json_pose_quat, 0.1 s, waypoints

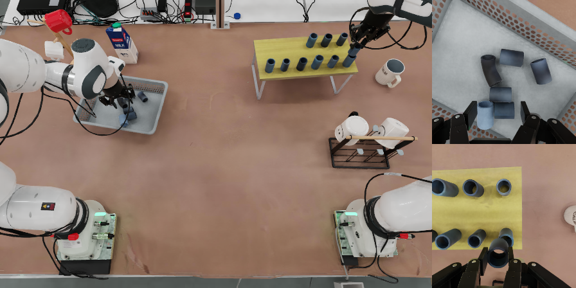R 599 -497 279, 0 3 -100, 7 -100 -3, 33. L 473 429 78, 0 -1 -100, 34 -94 1, 66. Camera -91 18 1046, 36 1 -93, 0 -100 -1
{"right": {"position": [0.599, -0.497, 0.279], "rotation": [0.014, -0.999, -0.036, -0.003], "gripper": 0.033}, "left": {"position": [0.473, 0.429, 0.078], "rotation": [0.004, 0.985, 0.173, 0.002], "gripper": 0.066}}

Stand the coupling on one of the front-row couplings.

{"right": {"position": [0.599, -0.505, 0.274], "rotation": [0.005, -0.999, -0.037, -0.004], "gripper": 0.000}, "left": {"position": [0.473, 0.429, 0.071], "rotation": [-0.001, 0.986, 0.164, 0.000]}}
